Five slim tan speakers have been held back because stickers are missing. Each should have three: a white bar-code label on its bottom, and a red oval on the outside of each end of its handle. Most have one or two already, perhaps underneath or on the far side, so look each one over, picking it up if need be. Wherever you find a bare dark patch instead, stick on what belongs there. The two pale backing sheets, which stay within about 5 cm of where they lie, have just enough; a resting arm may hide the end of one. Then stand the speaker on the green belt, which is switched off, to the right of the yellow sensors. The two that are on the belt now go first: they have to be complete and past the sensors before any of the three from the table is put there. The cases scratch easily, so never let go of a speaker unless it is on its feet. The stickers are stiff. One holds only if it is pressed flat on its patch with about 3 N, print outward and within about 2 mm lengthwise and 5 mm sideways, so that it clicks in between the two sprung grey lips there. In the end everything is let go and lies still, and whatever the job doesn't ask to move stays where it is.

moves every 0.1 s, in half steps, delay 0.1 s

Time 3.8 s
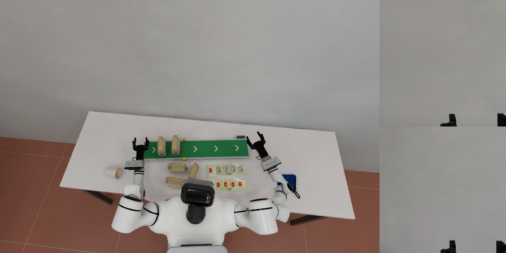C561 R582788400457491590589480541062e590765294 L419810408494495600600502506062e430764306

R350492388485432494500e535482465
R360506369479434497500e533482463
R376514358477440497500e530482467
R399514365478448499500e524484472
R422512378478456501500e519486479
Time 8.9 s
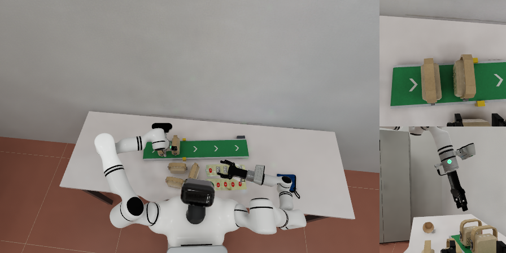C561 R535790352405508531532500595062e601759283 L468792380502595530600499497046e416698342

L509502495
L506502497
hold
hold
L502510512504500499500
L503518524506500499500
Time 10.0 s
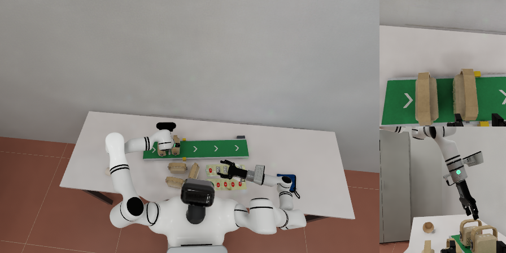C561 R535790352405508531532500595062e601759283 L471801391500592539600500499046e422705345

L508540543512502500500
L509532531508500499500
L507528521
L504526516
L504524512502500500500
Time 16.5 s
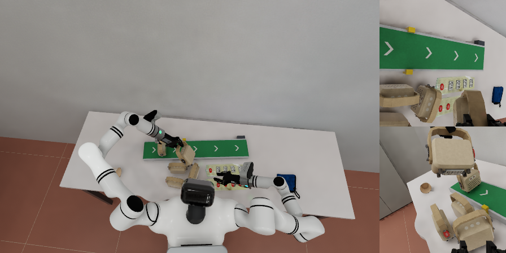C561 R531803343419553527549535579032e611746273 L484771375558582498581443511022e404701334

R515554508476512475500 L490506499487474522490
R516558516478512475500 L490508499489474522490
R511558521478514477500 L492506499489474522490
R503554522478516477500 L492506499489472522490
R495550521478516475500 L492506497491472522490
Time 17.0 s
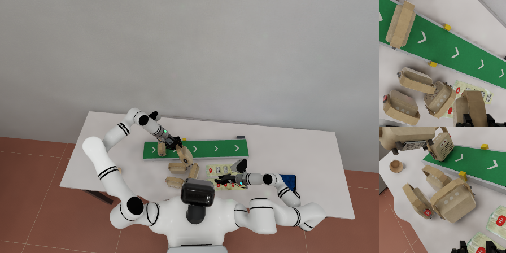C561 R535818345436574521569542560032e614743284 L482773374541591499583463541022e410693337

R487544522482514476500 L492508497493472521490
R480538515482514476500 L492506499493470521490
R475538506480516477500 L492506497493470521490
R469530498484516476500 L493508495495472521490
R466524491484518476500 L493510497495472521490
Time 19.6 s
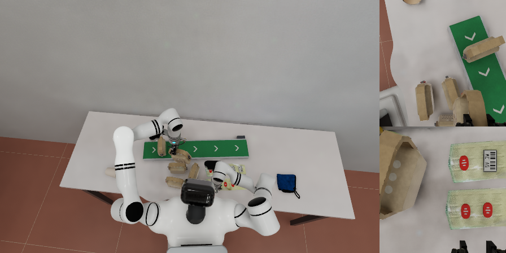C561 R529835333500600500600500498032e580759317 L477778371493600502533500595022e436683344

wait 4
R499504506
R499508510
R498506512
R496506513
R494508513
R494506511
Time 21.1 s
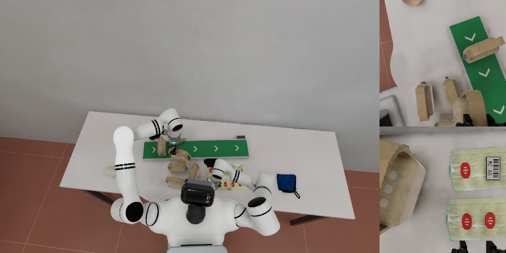C561 R529839338500600500600500499032e580758320 L477778371493600502533500595022e436683344

R496506511
R495506509
R494508511
R494508511
R493508509
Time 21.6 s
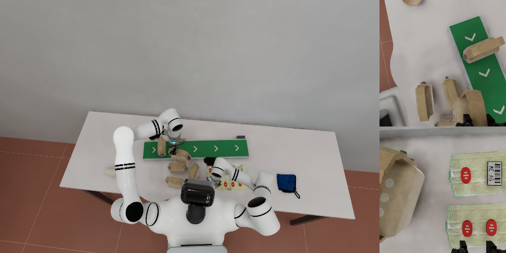C561 R530841340501600500600499499032e579758320 L477778371493600502533500595022e436683344

R493508509
R493508509e496492513
R493508509e496492513
R497510510
R499510508
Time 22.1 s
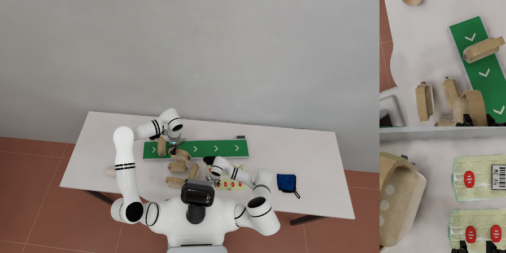C561 R529843342500600500600500499032e579757322 L477778371493600502533500595022e436683344

R497512507
R495512505
R496510503
R496510503
R496512501
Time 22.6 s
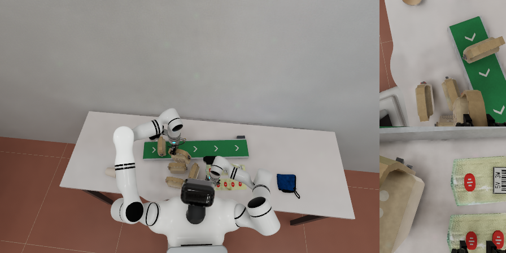C561 R529846344500600500600500499032e578757322 L477778371493600502533500595022e436683344

R496512501
R496510499e497494508
R498508500e499494508
R499506504
R499506504
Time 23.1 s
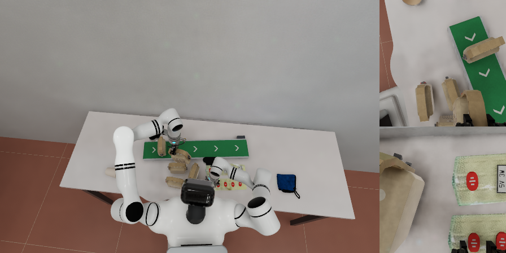C561 R529848343500600500600500499032e578757322 L477778371493600502533500595022e436683344

R498506500
R496506499
R498508500
R498508500
R498508500
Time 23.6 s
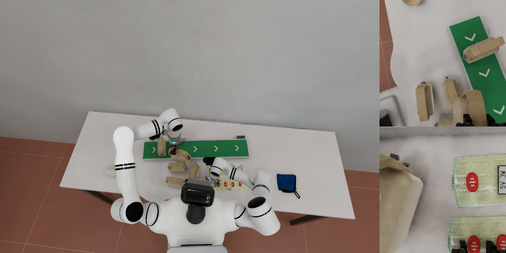C561 R529849344500600500600500499032e577757322 L477778371493600502533500595022e436683344

R496506499e497494508
R496506501e497494508
R500500500
hold
hold
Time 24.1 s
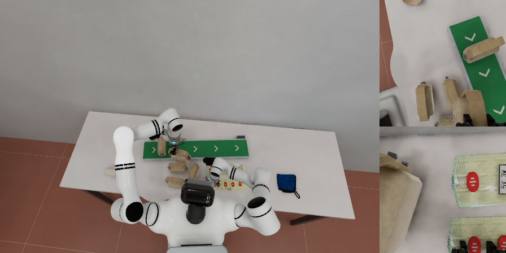C561 R529850344500600500600500499032e578756323 L477778371493600502533500595022e436683344

hold
R500502500500500500489
R500502500500500500489
R498500500500500500493
hold
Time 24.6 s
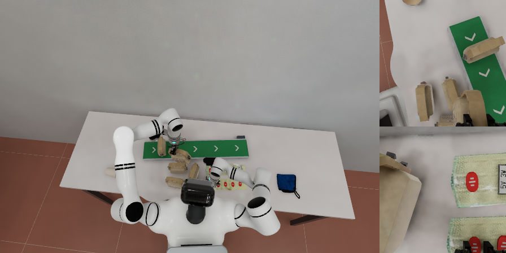C561 R529850344500600500600500499022e578756323 L477778371493600502533500595022e436683344

hold
hold
R500502500
R500506500
R500504500
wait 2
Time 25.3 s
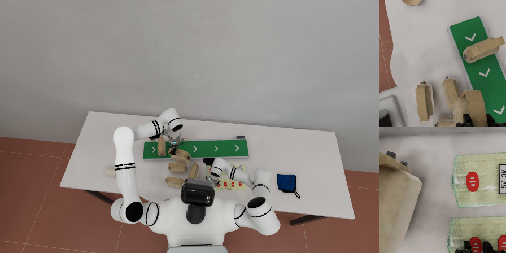C561 R529850344500600500600500499021e577756323 L477778371493600502533500595022e436683344

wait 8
R500502500500500500489
R500502500500500500489
R496502501500500500492
R496502501500500500494
R496502501500500502494
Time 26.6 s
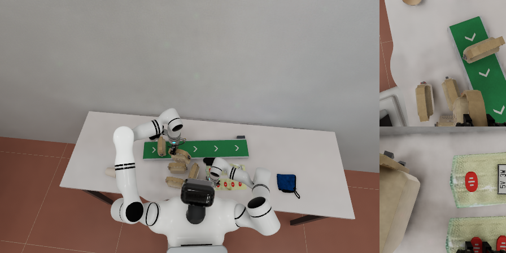C561 R529851344501600500600499499017e577756323 L477778371493600502533500595022e436683344

R496502501500500502494
R496486501
R496470501
R497450505505490509490
R497440507509480517490
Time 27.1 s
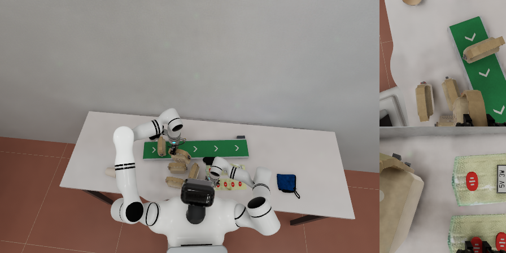C561 R528847343499600501600501500017e579755323 L477778371493600502533500595022e436683344

R499442508509476521504
R499448510511474523500
R500452512513474522500
R500454514513476522500
R497460523515476522500
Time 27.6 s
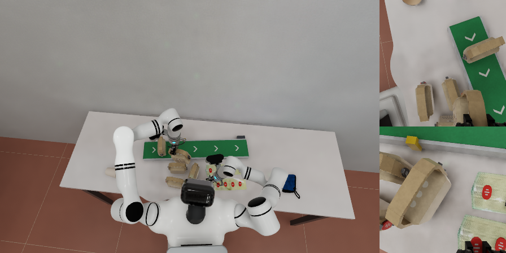C561 R526833345479597507595519525017e594749320 L477778371493600502533500595022e436683344

R496466531517476522500
R499466533517478522500
R502464530517478522500
R504462526519478521500e541482462
R506460525521480519500e536484458
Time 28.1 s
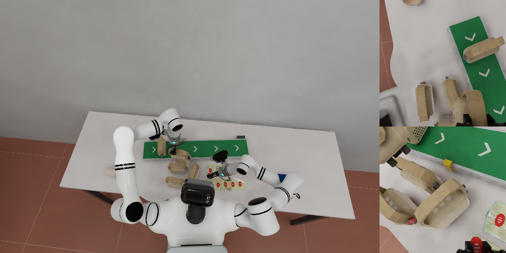C561 R524823352457589515580530552017e606743313 L477778371493600502533500595022e436683344

R503460518521482519500
R500456514521482519500
R496454513521482519500
R494452511523482519500
R489452510525484519500
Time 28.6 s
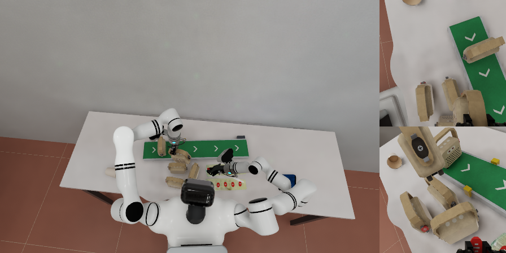C561 R521810356437574522559528575017e613739303 L477778371493600502533500595022e436683344

R487452506525484519500
R480450505525484519490
R477450505525486519504
R471450506527488520500
R468450505527488520500
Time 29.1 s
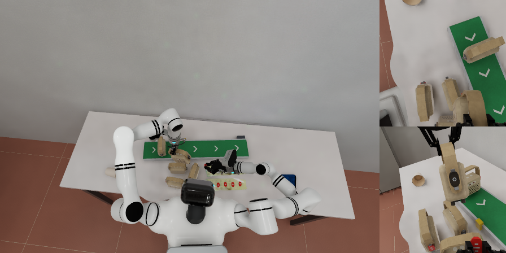C561 R517798358424559527544516589017e614741296 L477778371493600502533500595022e436683344

R470452502525488519500
R472454504525490517500
R479468505518494512500
R486480504509496509500
R494490503505498505490
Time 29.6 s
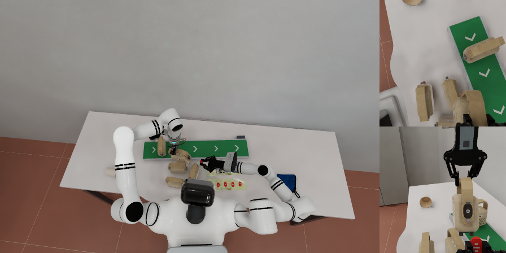C561 R510788359414542530533501594017e610748291 L477778371493600502533500595022e436683344

R498496502
R500500500500500500504
hold
hold
R496496503500500500490
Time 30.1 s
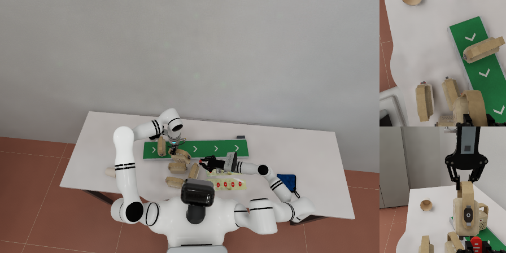C561 R510787359413540530533501594017e610749290 L477778371493600502533500595022e436683344

R490494503500500500504
R490492503
R488494502
R488494504500500500490
R488494502
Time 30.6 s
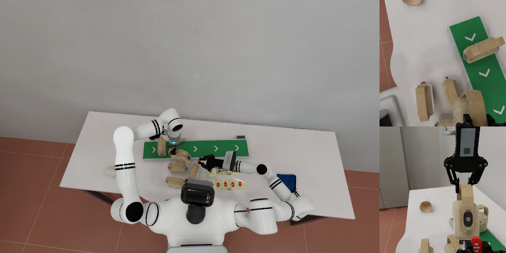C561 R508786360414540530533501594017e609749292 L477778371493600502533500595022e436683344

R488492504502500500504
R486492502
R488492502
R490494501
R488494504
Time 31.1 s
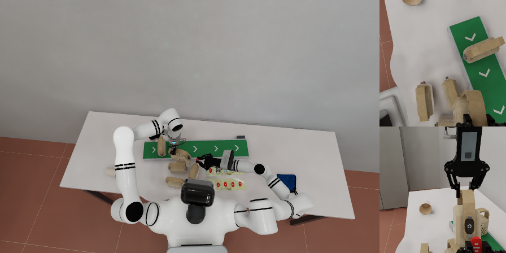C561 R505784361414540530534501594017e609749294 L477778371493600502533500595022e436683344

R488494504
R488494504
R486496502
R486496502500500500500
R486494502
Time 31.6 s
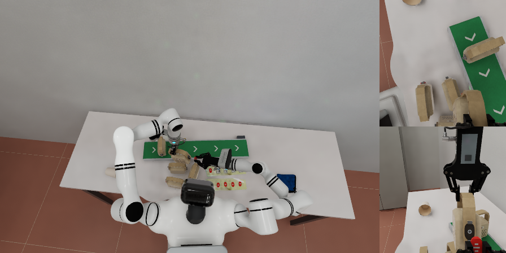C561 R503783362414541530534501594017e609749297 L477778371493600502533500595022e436683344

R486494504
R486496502
R486498502
R484500502
R486498502
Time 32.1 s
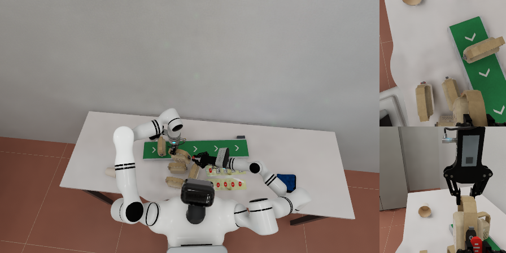C561 R500783363414541530534501594017e608749299 L477778371493600502533500595022e436683344

R488500504
R490504503
R490504503
R492504503
R492502503
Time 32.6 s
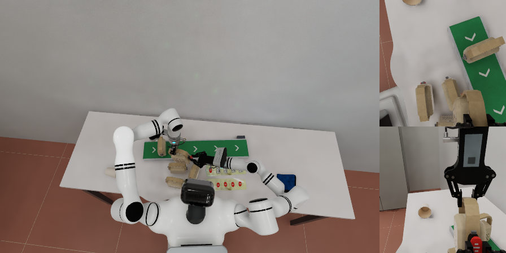C561 R497783364414541530534501594017e607749301 L477778371493600502533500595022e436683344

R494504501
R494502501
R494502503
R494502503500500500490
R494504501500500500504
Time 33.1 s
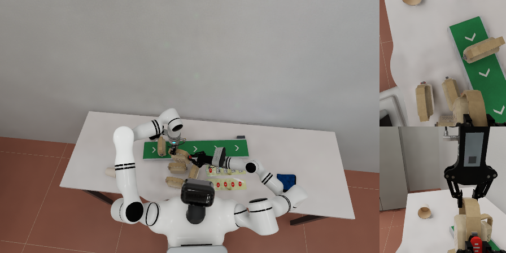C561 R496784364414540530534501594017e606750302 L477778371493600502533500595022e436683344

R494504501
R494502503
R494502503500500500490
R494502501
R496502501500500500504
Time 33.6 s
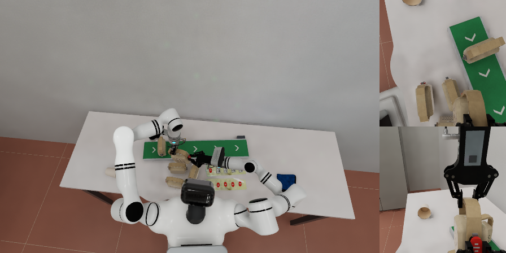C561 R495784365414541530534501594017e605750303 L476778371493600502533500595022e436683344

R496502501
R494502501
R494502501
R494502503
R500500500
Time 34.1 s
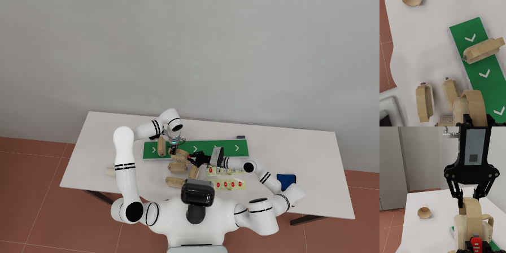C561 R494785365414541530534501594017e605751304 L476778371493600503533500595022e436683344

R500500500
hold
hold
R500500500500500500514
R500500500500500500511
R500500500500500500507
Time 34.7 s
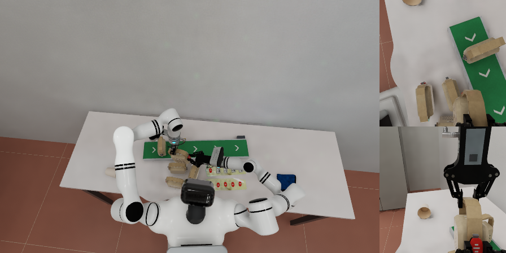C561 R494785365414541530534501594023e604751304 L476778371493600502533500595022e436683344

hold
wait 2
R508496497
R515492494
R535494489
R549500489 L492500499
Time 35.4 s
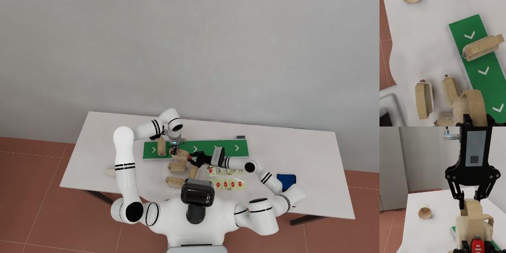C561 R497783364413540530533500594026e606750301 L478778371494600502533500594022e436683344

R541506492 L492500501
R531508489 L494500501
R529508490
R527508492
R523506495
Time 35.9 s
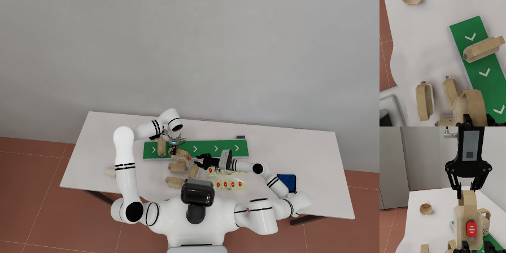C561 R504785361413540530533501594026e609749295 L477778371494600502533500595022e436683344

R520508495
R518506495
R516506498
R516506498
R518506497
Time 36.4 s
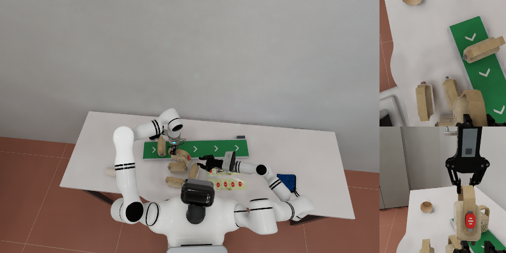C561 R508786360413540530533501594026e610749292 L477778371493600502533500594022e436683344

R512504498
R506502501
R504502501
R504502501
R504502501
R503500504
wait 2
R507502505495502497520 L505502503500504500490
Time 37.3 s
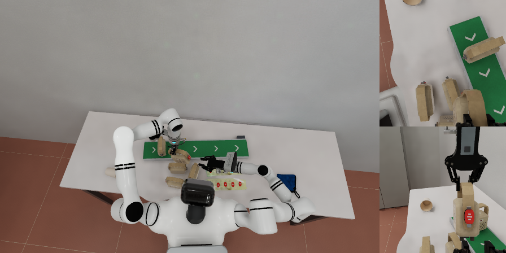C561 R509786359414541530533501594026e610748291 L477778371493600502533500594022e436683344

R511502508489504496520 L509506507502510500490
R520504515482508490512 L520510513506520497490
R527506518476512487500 L527514516506528497490
R534504523475514483500 L531518520508532499490
R536504525473516482500 L533520521508534499490
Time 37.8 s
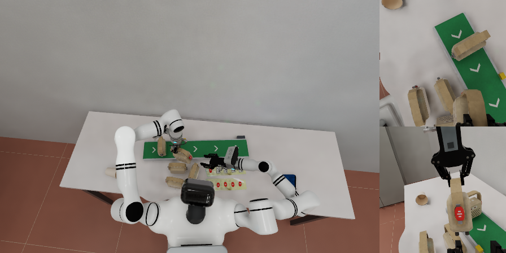C561 R515788363420553529544518588045e614740297 L481780375495600508550495587022e438684345

R534500525473516482500 L535520519508536499490
R533498521475516483500 L535518521508534499490
R533500517475518481500 L535518521508534501490
R535502515475520481500 L535520521510534501490
R533498515477520481500 L535520521510536501490
